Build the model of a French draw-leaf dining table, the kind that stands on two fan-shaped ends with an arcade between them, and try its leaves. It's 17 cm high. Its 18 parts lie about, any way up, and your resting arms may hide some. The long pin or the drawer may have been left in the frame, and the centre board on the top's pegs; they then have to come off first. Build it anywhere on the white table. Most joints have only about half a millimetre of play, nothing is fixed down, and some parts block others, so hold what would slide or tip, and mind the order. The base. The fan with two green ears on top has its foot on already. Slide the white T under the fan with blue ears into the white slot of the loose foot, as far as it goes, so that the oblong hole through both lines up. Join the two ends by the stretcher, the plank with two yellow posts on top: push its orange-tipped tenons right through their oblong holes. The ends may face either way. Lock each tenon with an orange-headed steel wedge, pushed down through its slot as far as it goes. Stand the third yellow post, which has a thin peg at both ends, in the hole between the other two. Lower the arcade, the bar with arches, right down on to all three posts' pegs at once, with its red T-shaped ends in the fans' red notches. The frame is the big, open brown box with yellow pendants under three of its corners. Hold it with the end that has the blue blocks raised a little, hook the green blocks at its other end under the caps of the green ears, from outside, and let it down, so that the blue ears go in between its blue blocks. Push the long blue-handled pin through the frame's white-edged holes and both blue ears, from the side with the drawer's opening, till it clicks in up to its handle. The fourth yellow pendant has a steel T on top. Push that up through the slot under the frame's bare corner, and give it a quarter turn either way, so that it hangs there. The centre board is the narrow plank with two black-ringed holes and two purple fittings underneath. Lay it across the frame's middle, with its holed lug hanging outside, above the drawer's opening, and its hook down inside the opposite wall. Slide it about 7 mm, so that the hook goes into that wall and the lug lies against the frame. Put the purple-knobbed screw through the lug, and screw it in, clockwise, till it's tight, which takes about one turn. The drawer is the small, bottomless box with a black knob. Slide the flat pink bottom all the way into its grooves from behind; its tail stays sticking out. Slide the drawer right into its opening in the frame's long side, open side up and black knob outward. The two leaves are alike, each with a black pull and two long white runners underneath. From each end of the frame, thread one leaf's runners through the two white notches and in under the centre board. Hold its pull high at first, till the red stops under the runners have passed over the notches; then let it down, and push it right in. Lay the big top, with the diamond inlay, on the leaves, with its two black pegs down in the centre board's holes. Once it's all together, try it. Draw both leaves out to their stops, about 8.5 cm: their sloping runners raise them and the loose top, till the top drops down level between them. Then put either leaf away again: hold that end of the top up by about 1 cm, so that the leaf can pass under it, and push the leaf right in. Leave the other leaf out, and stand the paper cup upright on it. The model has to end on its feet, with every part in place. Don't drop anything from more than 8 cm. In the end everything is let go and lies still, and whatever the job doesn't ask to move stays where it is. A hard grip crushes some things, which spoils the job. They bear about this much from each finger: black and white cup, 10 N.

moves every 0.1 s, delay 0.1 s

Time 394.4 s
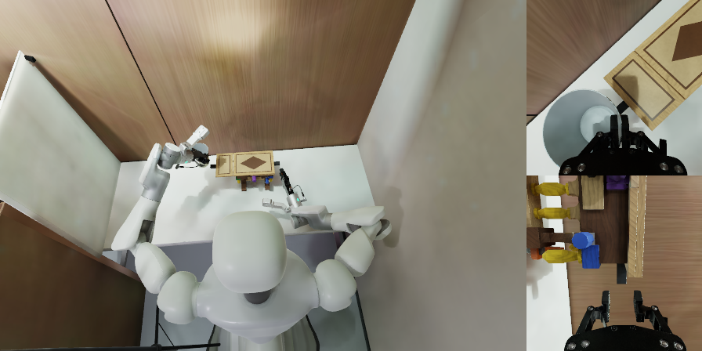C559 R514791426469500595499400500029e592742338 L430762430533577555578512438004e381740326

L534502499500502500500e509492509
L531501499
L518499500
L515499499
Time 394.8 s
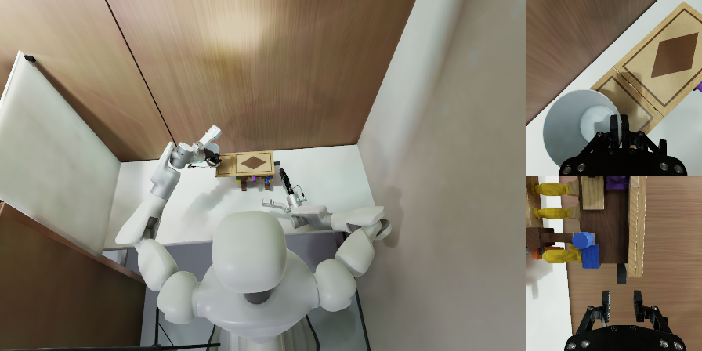C559 R514791426469500595499400500029e592742338 L442763431534577555576511436004e384738329

L515500500500501500500
L516500499
L513500500
L510500500
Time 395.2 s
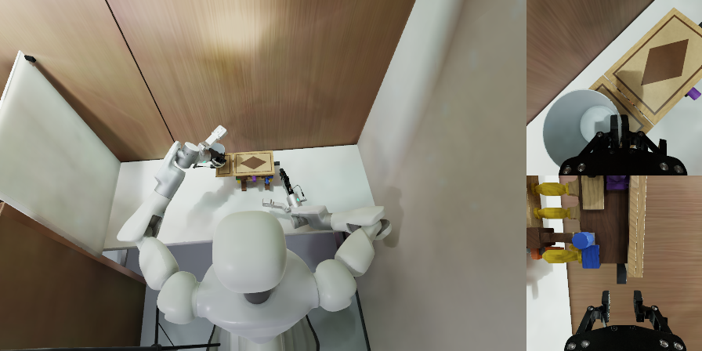C559 R514791426469500595499400500029e592742338 L448763431535577554576511436004e386737331

L509500500
L508500500
L508500500499501500500e501490502
L508500500e501489501
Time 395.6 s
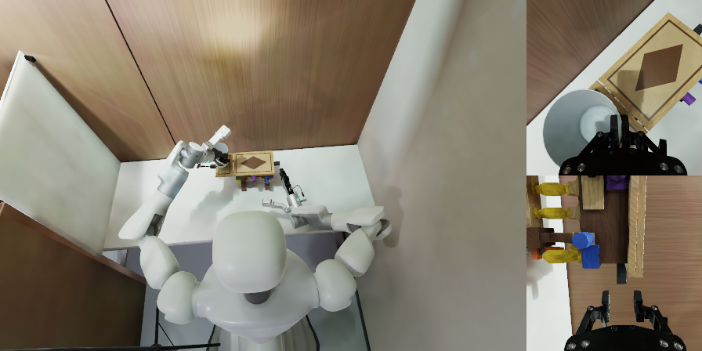C559 R514791426469500595499400500029e592742338 L452763430535577554575511435004e387736332

L504498502
L503499501
hold
hold
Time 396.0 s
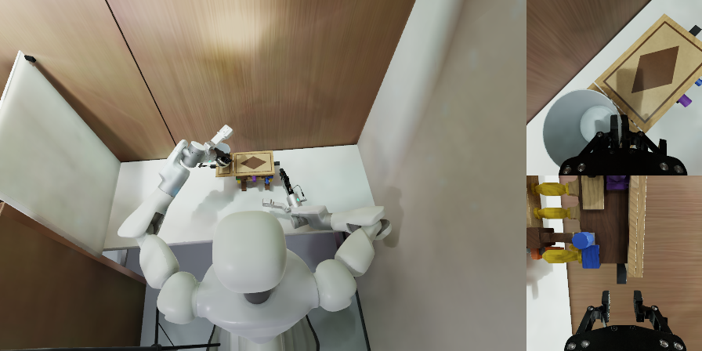C559 R514791426469500595499400500029e592742338 L453763431535577553575511435004e388734332

hold
L500504500
L500507500
L501510500500499500500
L500509500
L501508499e496492497
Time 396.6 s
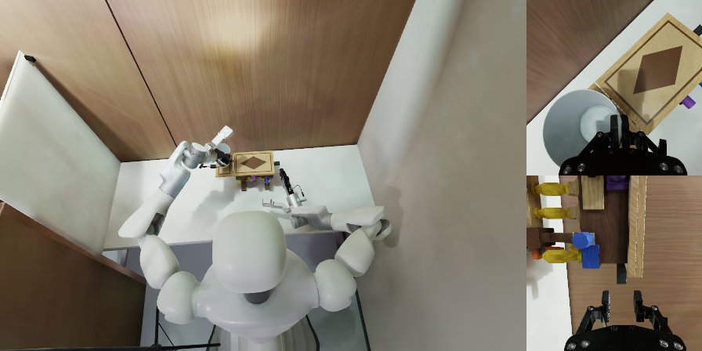C559 R514791426469500595499400500029e592742338 L453765431534577554576511436004e388735332

L501506499e495487497
L496503501
L498502500
L499503499
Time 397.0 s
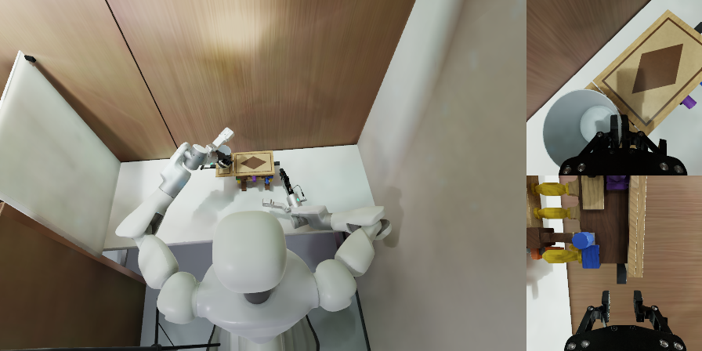C559 R514791426469500595499400500029e592742338 L454767431535577554576511436004e387732332

L499502499e497493498
L499502499e497492498
L497500501
hold
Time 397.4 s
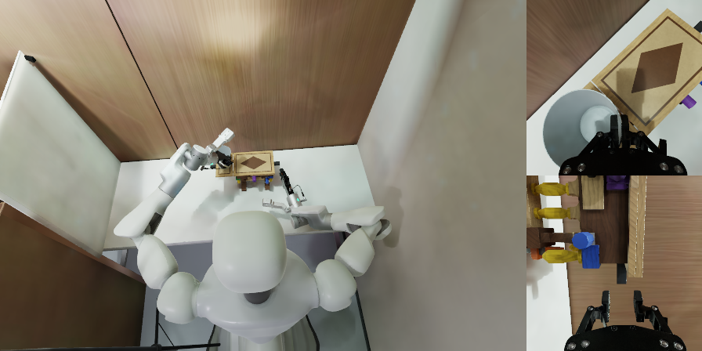C559 R514791426469500595499400500029e592742338 L454768431535577554576511436004e386731331

hold
hold
hold
hold
hold
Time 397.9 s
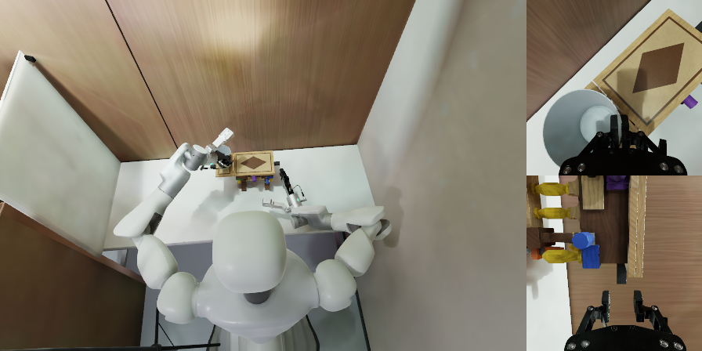C559 R514791426469500595499400500029e592742338 L454767431535577554576511436004e386731331

hold
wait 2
L501499500500499500517
L501499500500499500517
L501500499500500500512
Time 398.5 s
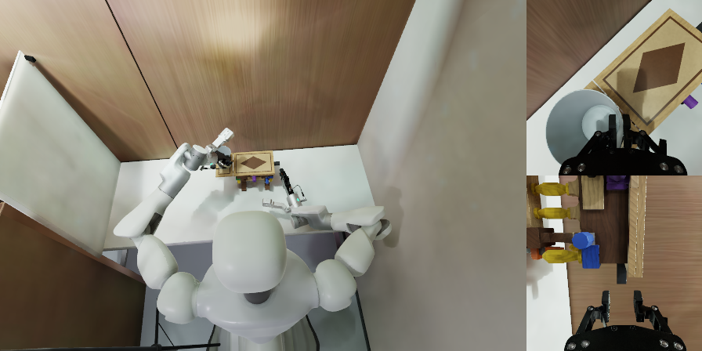C559 R514791426469500595499400500029e592742338 L453768431534577554576511436012e386731331

hold
hold
hold
hold
L500493500
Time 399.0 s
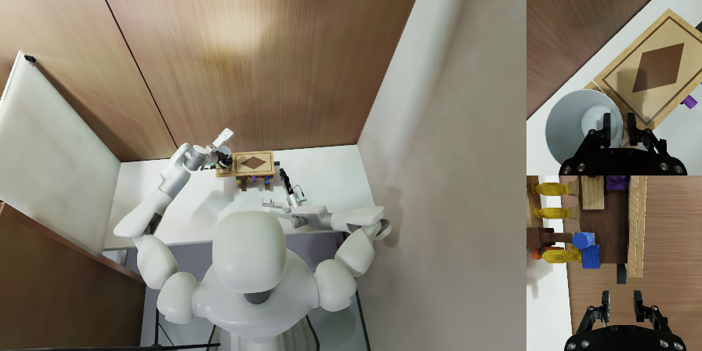C559 R514791426469500595499400500029e592742338 L454768431534577554576511436019e386731331

L501486499
L499477493
L496473487e491480491
L489478483e483479485
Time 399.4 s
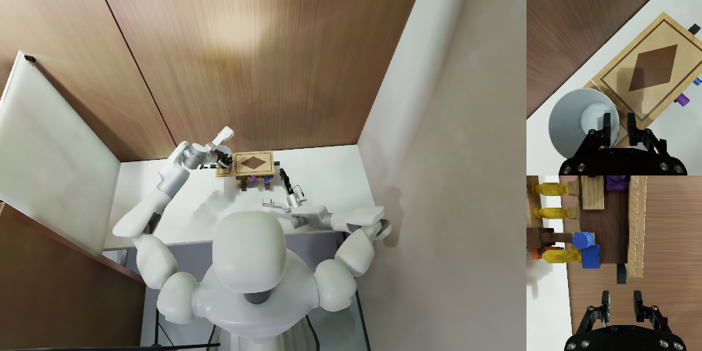C559 R514791426469500595499400500029e592742338 L454762428535577553576510436019e385729330

L483484484
L484490484
L491494491
L493494493e492486490
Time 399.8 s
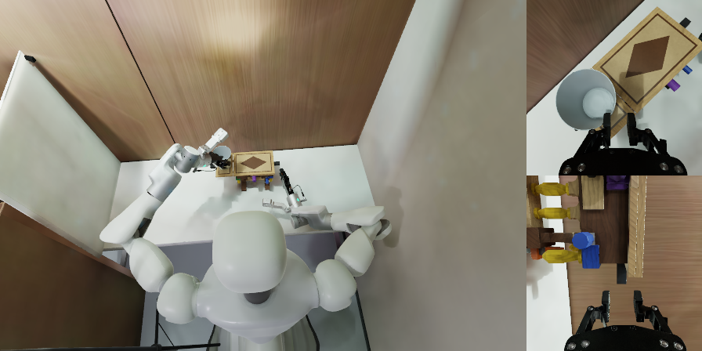C559 R514791426469500595499400500029e592742338 L449757422534577554576511436019e380723325

L493494492e491482488
L490493493
L493495494
L494496495
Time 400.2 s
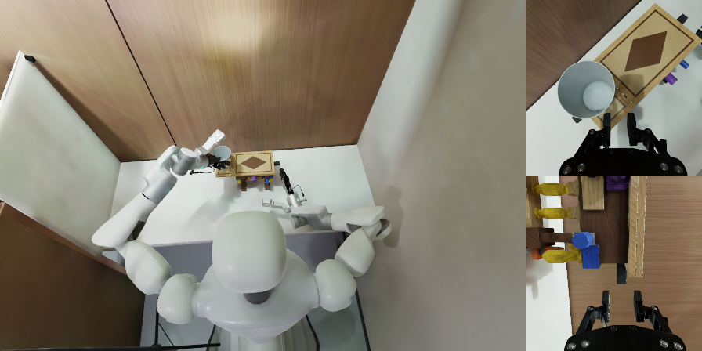C559 R514791426469500595499400500029e592742338 L447756418534577554576511436019e377719321

L494496495e495486491
L495496494e495483490
L493495496
L495496498
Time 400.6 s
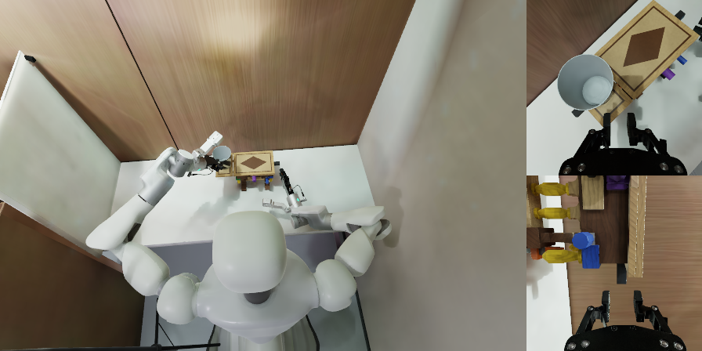C559 R514791426469500595499400500029e592742338 L446755416535577554576511436019e376716318

L498498499
Le499494497
Le500494497
L498497501
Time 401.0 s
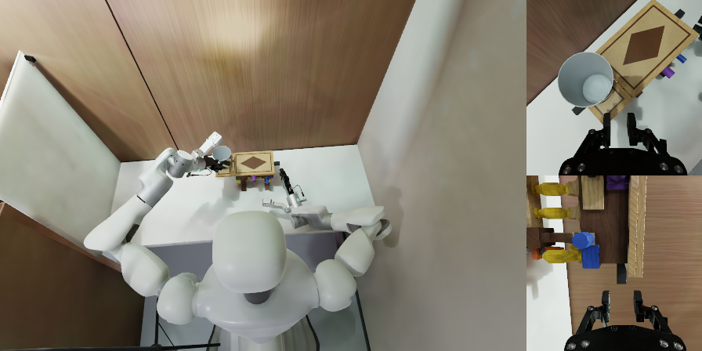C559 R514791426469500595499400500029e592742338 L445755415534577554576511436019e375715317

L499498501
hold
hold
hold
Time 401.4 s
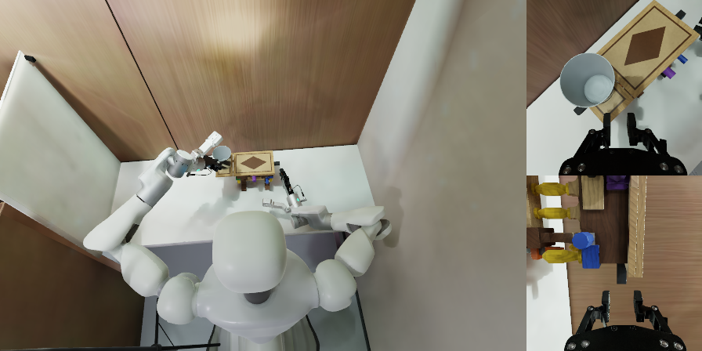C559 R514791426469500595499400500029e592742338 L445754415534577554576511436019e375714317

hold
hold
hold
hold
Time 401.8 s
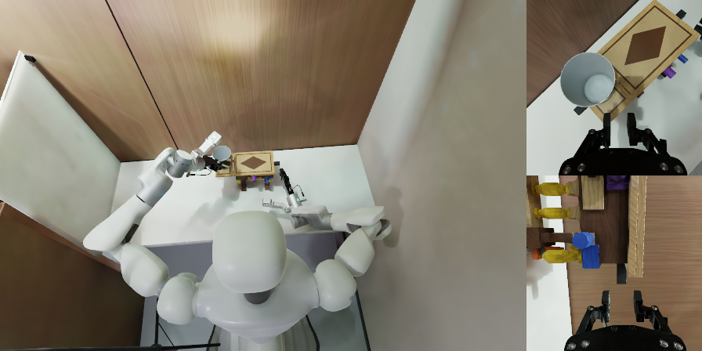C559 R514791426469500595499400500029e592742338 L445754415534577554576511436019e375714317

hold
hold
hold
hold
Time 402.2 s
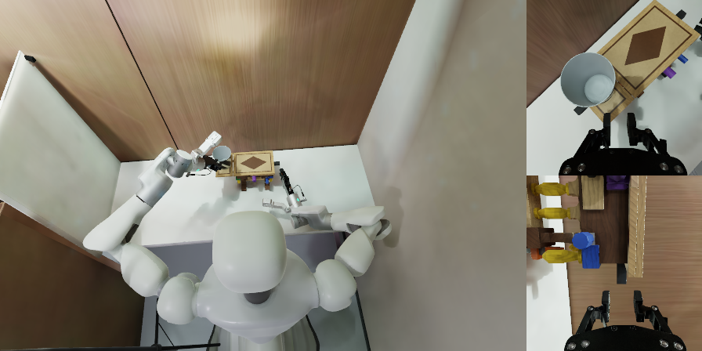C559 R514791426469500595499400500029e592742338 L445754415534577554576511436019e375714317

hold
hold
hold
hold
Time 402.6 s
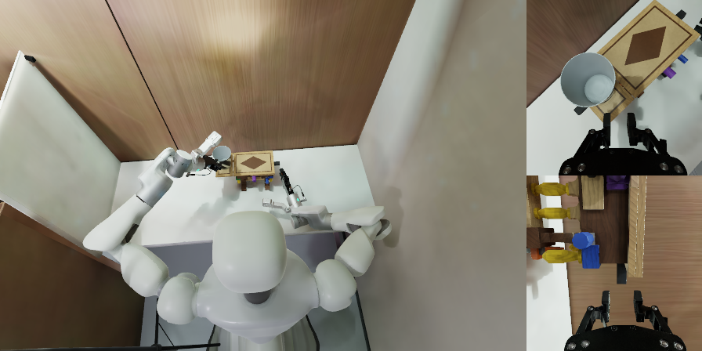C559 R514791426469500595499400500029e592742338 L445754415534577554576511436019e375714317

hold
hold
hold
hold
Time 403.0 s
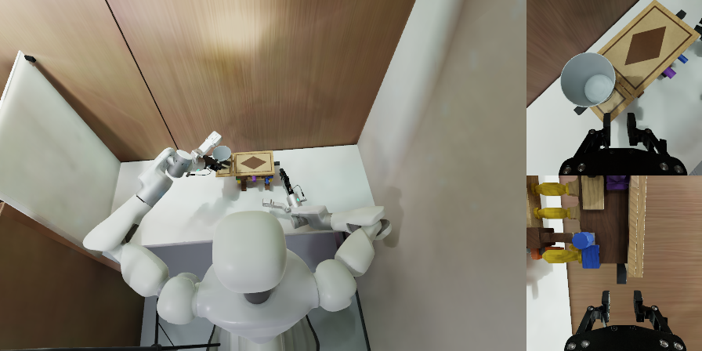C559 R514791426469500595499400500029e592742338 L445754415534577554576511436019e375714317

done
